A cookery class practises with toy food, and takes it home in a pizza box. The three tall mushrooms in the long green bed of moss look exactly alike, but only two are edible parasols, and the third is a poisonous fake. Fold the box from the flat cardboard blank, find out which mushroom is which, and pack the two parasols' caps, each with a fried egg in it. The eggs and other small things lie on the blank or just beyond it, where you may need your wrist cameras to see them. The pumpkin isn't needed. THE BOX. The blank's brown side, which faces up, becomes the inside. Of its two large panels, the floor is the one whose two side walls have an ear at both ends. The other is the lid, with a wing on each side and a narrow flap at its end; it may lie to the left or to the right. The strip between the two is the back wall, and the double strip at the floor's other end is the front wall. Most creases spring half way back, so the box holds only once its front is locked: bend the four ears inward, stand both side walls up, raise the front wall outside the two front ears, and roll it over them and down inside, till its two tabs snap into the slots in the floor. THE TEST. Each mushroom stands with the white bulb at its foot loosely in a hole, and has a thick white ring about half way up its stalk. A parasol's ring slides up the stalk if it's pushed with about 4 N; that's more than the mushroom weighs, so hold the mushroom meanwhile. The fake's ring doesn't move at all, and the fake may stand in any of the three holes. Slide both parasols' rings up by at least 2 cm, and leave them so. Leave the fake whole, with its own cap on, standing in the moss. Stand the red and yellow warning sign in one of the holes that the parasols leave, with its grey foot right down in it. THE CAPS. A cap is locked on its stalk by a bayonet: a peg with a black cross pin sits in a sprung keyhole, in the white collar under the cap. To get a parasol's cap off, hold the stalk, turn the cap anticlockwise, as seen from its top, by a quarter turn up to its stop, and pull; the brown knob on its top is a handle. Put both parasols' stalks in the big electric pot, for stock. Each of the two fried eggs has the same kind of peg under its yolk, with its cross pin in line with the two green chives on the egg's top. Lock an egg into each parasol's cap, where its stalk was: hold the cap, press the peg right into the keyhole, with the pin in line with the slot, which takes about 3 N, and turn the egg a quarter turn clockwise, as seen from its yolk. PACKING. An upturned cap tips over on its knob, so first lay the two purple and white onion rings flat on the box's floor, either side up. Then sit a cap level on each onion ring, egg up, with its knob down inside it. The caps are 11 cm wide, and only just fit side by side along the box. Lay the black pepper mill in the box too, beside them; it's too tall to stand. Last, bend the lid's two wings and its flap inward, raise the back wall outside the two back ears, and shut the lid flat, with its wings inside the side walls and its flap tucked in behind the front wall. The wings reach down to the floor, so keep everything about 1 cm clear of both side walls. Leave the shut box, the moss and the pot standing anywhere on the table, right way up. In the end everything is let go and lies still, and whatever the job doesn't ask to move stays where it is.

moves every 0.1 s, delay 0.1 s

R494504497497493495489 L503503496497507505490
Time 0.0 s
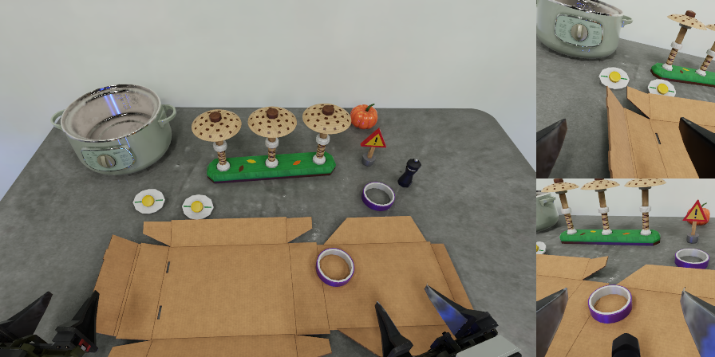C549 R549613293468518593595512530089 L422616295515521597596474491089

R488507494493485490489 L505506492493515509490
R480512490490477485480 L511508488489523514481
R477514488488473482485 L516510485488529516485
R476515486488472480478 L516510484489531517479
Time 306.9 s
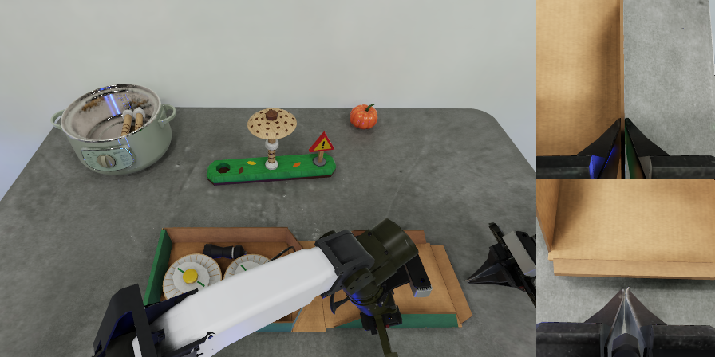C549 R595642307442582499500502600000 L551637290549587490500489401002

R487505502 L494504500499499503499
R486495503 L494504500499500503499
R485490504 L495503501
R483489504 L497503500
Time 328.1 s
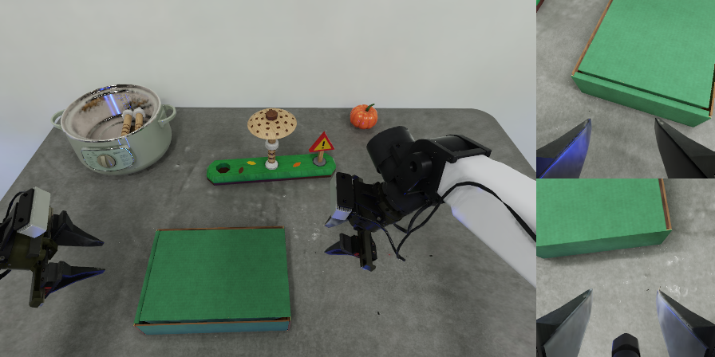C549 R525615317450586506514501599049 L429614310565572524534500406050

done
